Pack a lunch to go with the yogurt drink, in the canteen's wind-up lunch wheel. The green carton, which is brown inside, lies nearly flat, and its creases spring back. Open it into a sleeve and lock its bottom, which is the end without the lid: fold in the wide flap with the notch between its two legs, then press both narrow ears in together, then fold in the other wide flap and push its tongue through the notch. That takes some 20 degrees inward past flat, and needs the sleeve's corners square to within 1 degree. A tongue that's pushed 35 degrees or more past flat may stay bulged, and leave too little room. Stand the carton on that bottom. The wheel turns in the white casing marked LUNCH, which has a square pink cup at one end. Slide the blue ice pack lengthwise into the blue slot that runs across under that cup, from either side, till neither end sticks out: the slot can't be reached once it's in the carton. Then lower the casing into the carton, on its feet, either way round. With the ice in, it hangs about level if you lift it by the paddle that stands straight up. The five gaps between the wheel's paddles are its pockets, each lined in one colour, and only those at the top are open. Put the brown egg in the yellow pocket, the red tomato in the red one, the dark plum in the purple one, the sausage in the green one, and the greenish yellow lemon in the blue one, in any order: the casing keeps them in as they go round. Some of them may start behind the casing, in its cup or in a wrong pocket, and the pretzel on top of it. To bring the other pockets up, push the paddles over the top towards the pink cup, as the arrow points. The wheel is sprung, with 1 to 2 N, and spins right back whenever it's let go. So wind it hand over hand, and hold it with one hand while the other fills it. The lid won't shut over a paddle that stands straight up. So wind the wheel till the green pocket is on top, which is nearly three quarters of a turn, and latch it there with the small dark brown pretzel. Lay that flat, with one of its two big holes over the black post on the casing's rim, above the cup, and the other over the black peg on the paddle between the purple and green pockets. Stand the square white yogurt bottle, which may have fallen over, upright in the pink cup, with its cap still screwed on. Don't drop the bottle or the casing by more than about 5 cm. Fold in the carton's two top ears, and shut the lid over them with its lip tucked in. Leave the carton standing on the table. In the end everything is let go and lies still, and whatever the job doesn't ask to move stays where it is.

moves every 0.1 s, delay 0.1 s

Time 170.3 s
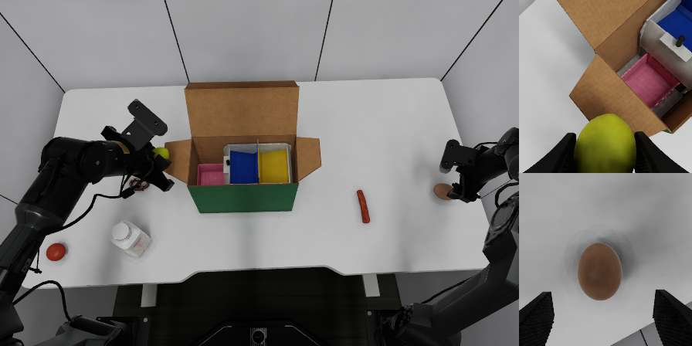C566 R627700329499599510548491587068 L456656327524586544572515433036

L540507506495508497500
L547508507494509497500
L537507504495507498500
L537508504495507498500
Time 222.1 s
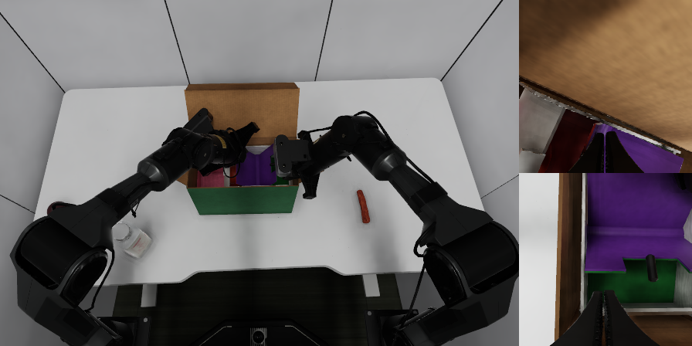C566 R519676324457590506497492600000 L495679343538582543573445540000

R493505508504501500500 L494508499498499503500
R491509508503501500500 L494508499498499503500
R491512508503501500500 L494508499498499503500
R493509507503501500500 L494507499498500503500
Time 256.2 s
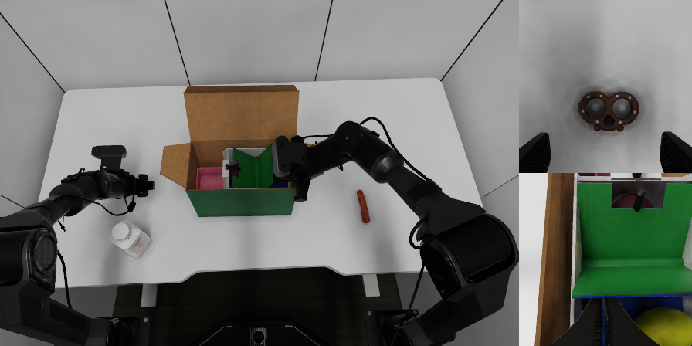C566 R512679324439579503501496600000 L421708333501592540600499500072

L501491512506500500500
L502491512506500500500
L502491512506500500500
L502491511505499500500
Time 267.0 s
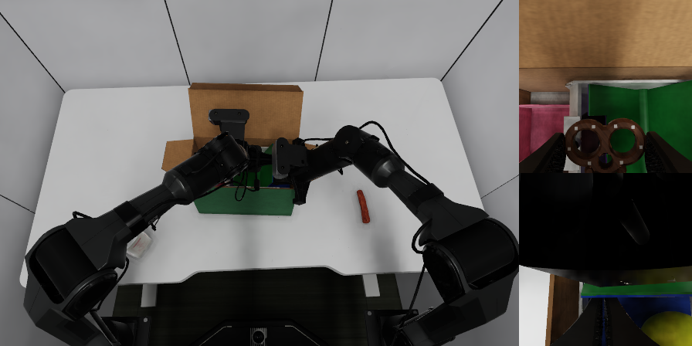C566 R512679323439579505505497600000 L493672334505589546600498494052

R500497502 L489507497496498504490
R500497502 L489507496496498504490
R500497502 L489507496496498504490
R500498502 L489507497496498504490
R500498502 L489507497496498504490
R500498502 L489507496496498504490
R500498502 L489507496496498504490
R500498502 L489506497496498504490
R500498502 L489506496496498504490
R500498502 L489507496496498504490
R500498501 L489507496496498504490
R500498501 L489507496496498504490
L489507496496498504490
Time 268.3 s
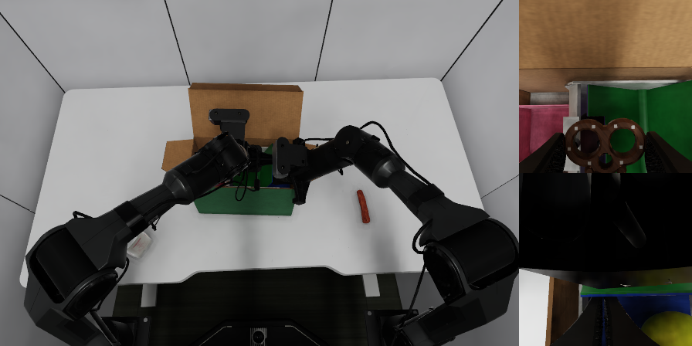C566 R512678323439579506505497600000 L493672334505589546600498494052

L489507496496498504490
L490506497497498503490
L491505498497498503490
L494504499
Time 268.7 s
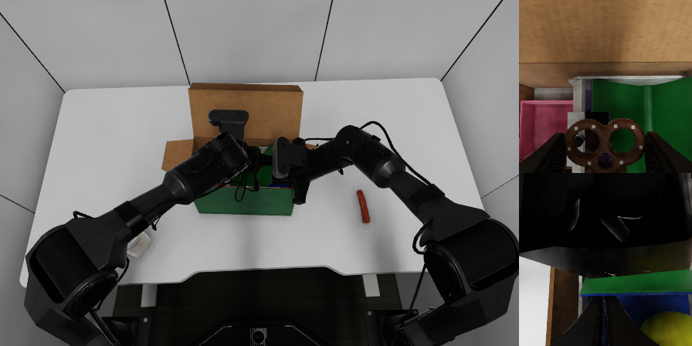C566 R512678323439579506505497600000 L492673333503590544600499495052

L495504499
L496502500
L496501501
L496501501
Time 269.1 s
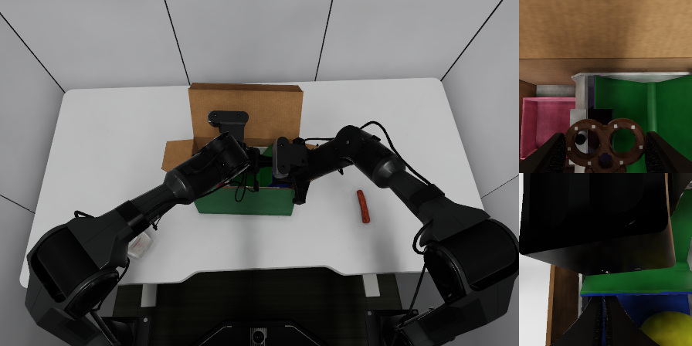C566 R512678323439579506506497600000 L491673333502590543600500495052

R501500501 L496501501
L495501501
R502500501 L495501501
R502500501 L495501501
R502500501 L495501501
L495501500
L496503500
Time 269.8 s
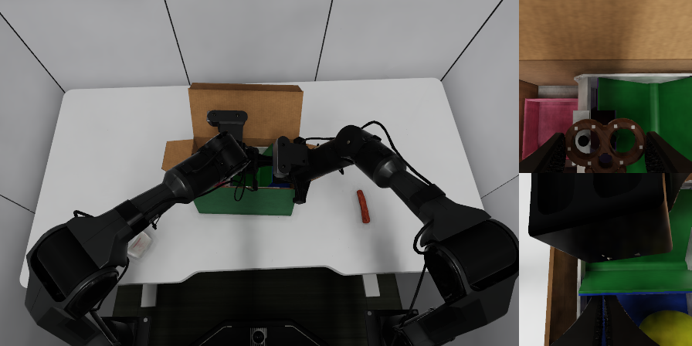C566 R512678323439579506506497600000 L491673333501590543600501495052

L496506500
L497508500
L498509500
L499509501
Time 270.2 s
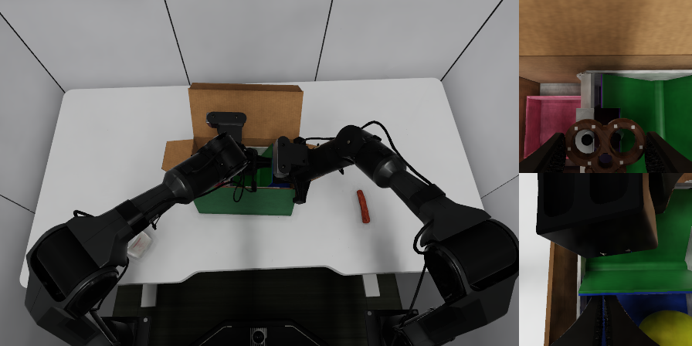C566 R512678324439579506506496600000 L490675332501591542600501495052

L499509502
L499510502
L498510502
L498507503
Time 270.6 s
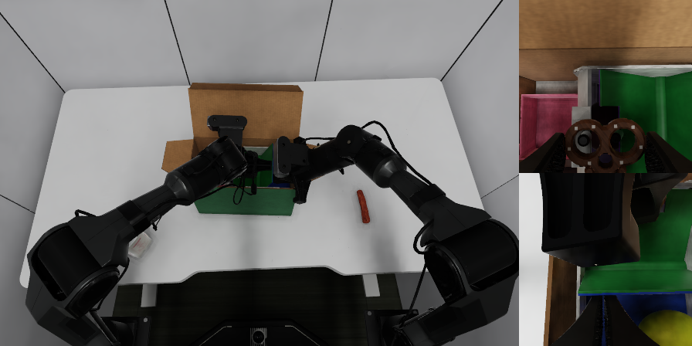C566 R512678324439579506506496600000 L490678332501591541600501495052

L498504503
L498502503
L498501503
L497501503
L497501503
L497501503
L497501503
L497501503
L498501503
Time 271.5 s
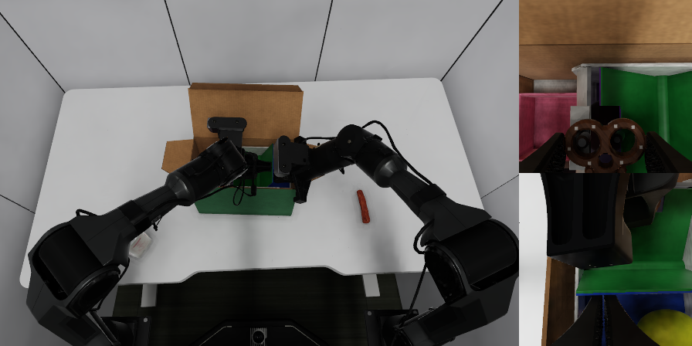C566 R513678324439579507506496600000 L490679332501591542600501495052

L499500502
hold
hold
hold
L500500500501500500514
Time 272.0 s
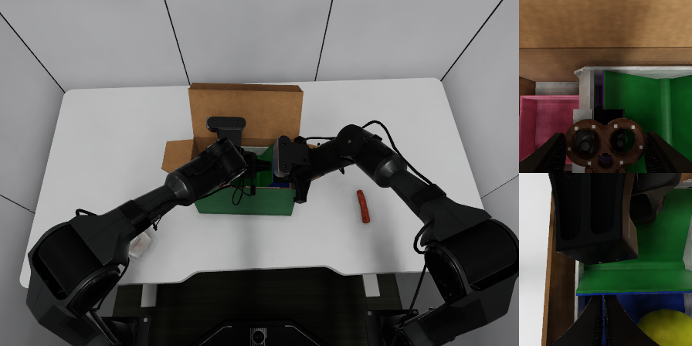C566 R513678324439579507506496600000 L490679333501591542600501496052

L500501500501500500514
L500500500500500500510
hold
hold
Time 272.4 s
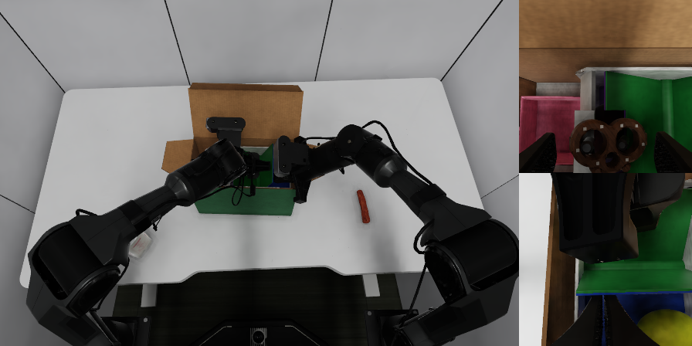C566 R513678324439579507506496600000 L489679333501590543600501496065

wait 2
L500494500
L499489500
L498485499
L498482498
L490480498
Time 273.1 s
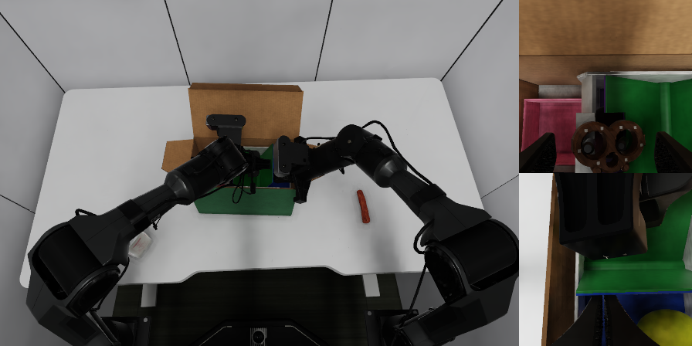C566 R513678324439579507506496600000 L489676333500590543600502495065

L482478499
L470479499
L463480498
L463484497
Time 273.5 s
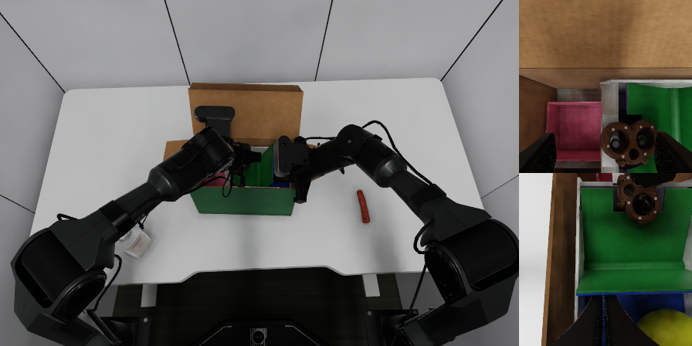C566 R513678324439579507506496600000 L482669334501590544600501496065

R502502500501500497500 L469484485500503500500
R504502500501500495500 L475482473501506500500
R506503500502501493500 L479480466502508499500
R506503498502501493500 L480479465502508498500
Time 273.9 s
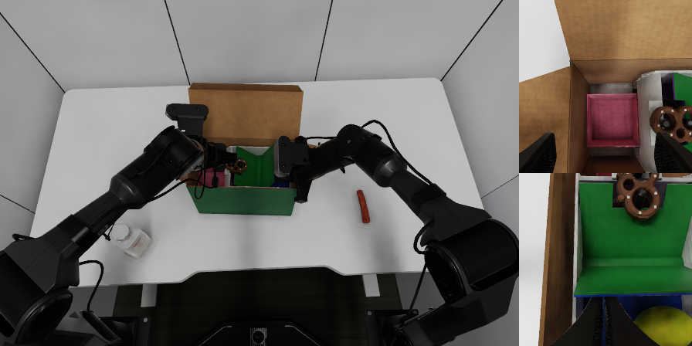C566 R514679324442581507506495600000 L471663329502589545600501492065

R506502498503500493500 L481480464502508498500
R507502498503500492500 L481481463502508499500
R508503498503500491500 L476489464502508499500
R509504498503500491500 L472496464501509500500
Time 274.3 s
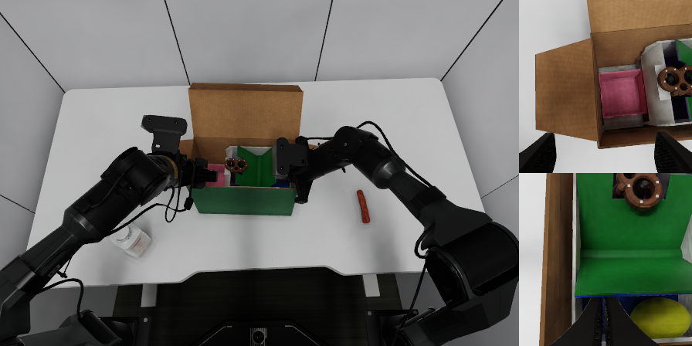C566 R515679324447584510506492600000 L464656318508587548599500483065

R509505498502500492500 L472501466501509499500
R508504498501500494500 L471508473502508499500
R507504498501500495500 L471515478503508498500
R506504498500500496500 L471519482503509498500
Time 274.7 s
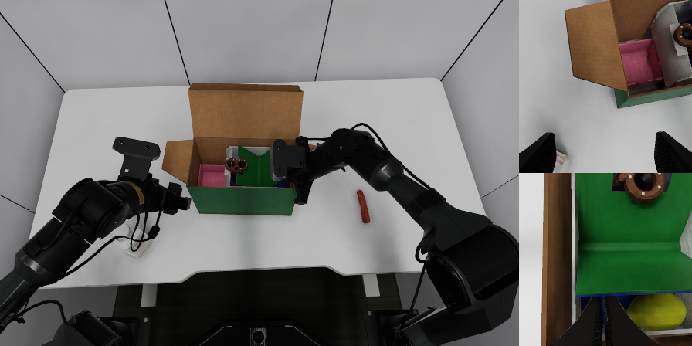C566 R516679324451587512506490599000 L453659308512587548597500475065

R505504498 L472521483504509498500
R505504498 L473522484504510498500
R505504498 L473522485504510498500
R505504498 L473522486504510498500
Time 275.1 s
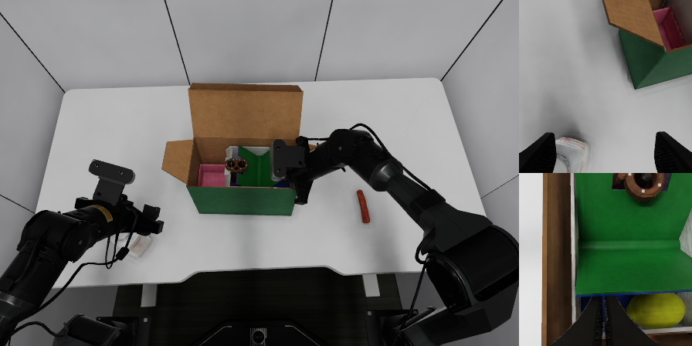C566 R516679324452587512506490599000 L442667302517586548594499467065

R505504498 L473521486505510498500
R504504497 L476520487505509499500
R504504498 L486513491504508499500
R503504498 L490511491503507498500
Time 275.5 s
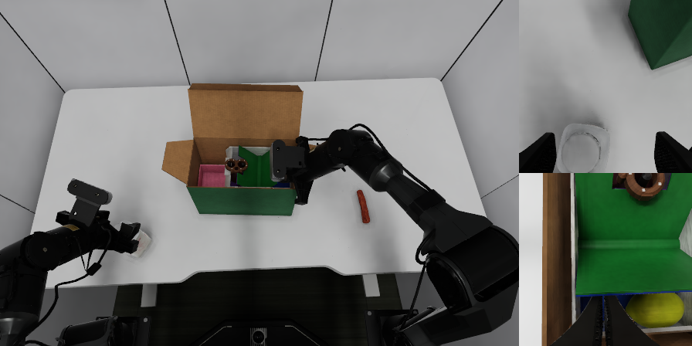C566 R516679324453587512506489599000 L432674297522584550592500460065

R503504498 L490510491502506498500
R503504498 L491511491502506498500
R503504498 L494509493501506498500
R503504498 L496508494501505498500
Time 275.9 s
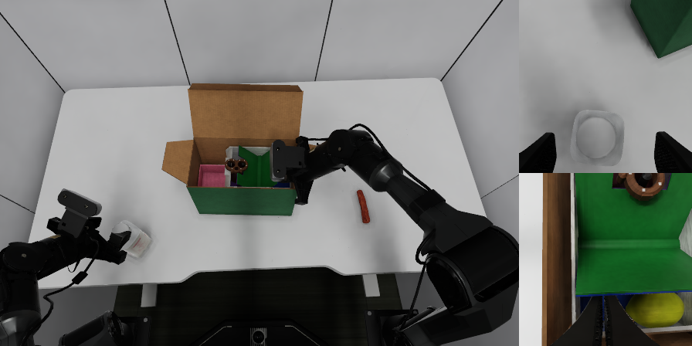C566 R516679324453587512506489599000 L427676295524582552589502455065

R503504498 L498507495501504497500
R503503498 L499507495500503497500
R502503498 L500506496500503497500
R502503498 L500506497500503497500
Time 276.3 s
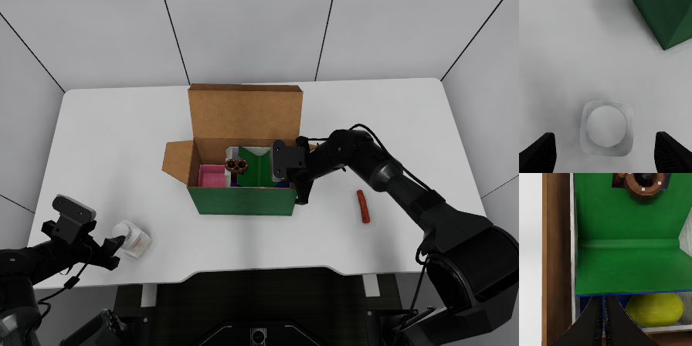C566 R516679324453588512506489599000 L424678294524582552588503453065

R502503498 L500506497500503497500
R502503498 L503504498500502496500
R502503498 L505503498500501496500
R502503498 L506502499500501496500
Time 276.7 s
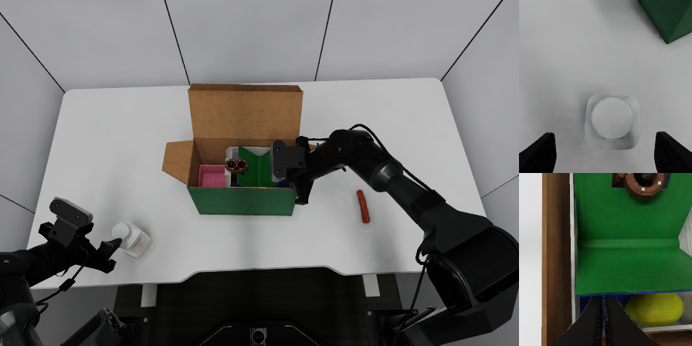C566 R516679324453588512506489599000 L423679293525582552588504452065

R502503498 L506501499500501496500
R502503498 L506501499500501496500
R501503499 L507501500499501496500
R501503499 L507501500499501496500
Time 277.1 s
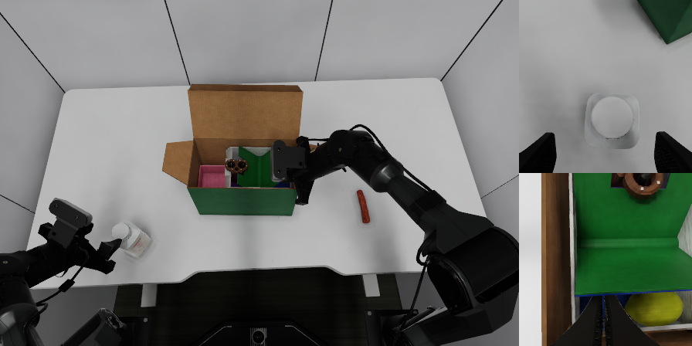C566 R516679324453587513506488599000 L423679293525581552588504452065

R501503499 L506501500500500496500
R501503499 L506500500500500497500
R501503499 L506500500500501497500
R501503499 L506500500500501497500
R501502499 L506500500500501497500
R501502499 L506500500500500497500
R501502499 L506500500500500497500
R501502499 L506500500500500497500
R501502499 L506500500500501497500
R501502500 L506500500500501497500
R501502499 L506500500500501497500
R501502499 L506501500500500497500
R501502499 L506500500500500497500
R501502499 L505500500500501497500
R501502499 L505500500
R501502499 L505500500
R501502499 L505500500
R501502499 L504500500
R507489497 L505508502499502497500
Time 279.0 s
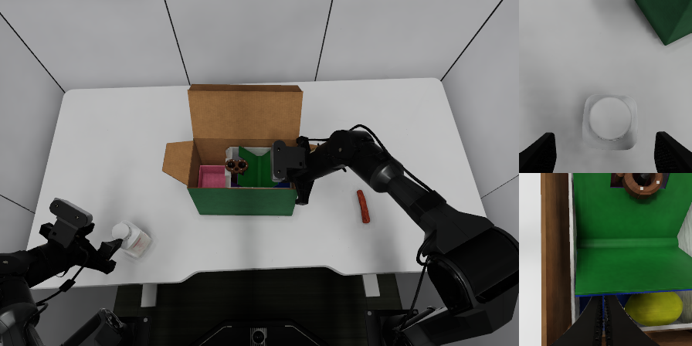C566 R516679324453587513506488599000 L423679293526581552588503452065

R514476495 L506515505499504498500
R519464493 L505521508500505498500
R513467496 L503516508501504499500
R512465493504507503500 L503514508
